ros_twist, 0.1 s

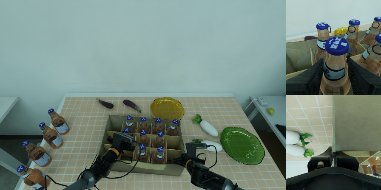R 270 -159 148, 63 -4 -77, 6 100 0, 4. L 368 129 186, 86 -37 -34, -40 -92 0, 42. Camera -51 59 905, 70 -1 -71, -1 -100 1

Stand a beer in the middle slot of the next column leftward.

right_twist: {linear: {x: 0.000, y: 0.000, z: 0.000}, angular: {x: 0.00, y: 0.00, z: 0.00}}
right_gripper: {position: 0.000}
left_twist: {linear: {x: 0.022, y: -0.007, z: 0.086}, angular: {x: -0.12, y: -0.25, z: -0.01}}
left_gripper: {position: 0.064}
